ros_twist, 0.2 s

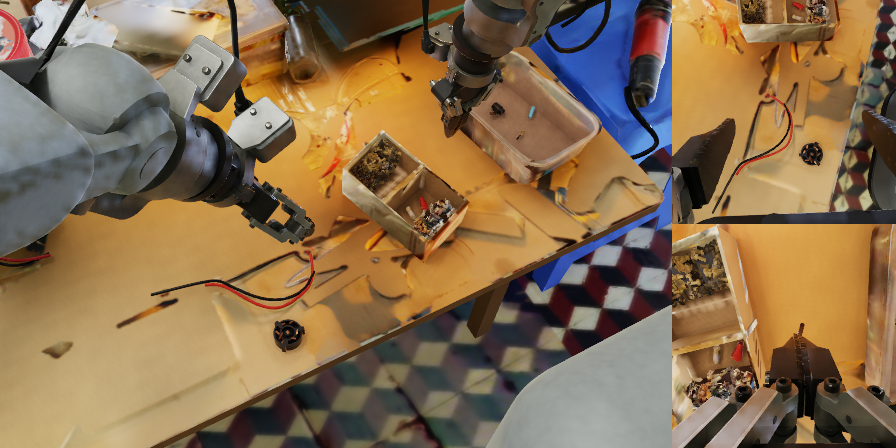R 527 -194 89, 8 3 -100, 9 -100 -2, 4. L 430 91 225, 16 -44 -88, -94 -34 0, 79. Camera 29 231 845, 48 -25 -84, -45 -89 0

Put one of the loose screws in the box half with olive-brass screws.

right_twist: {linear: {x: -0.003, y: 0.100, z: 0.003}, angular: {x: -0.07, y: 0.09, z: 0.36}}
right_gripper: {position: 0.000}
left_twist: {linear: {x: 0.000, y: 0.000, z: 0.000}, angular: {x: 0.00, y: 0.00, z: 0.00}}
left_gripper: {position: 0.080}
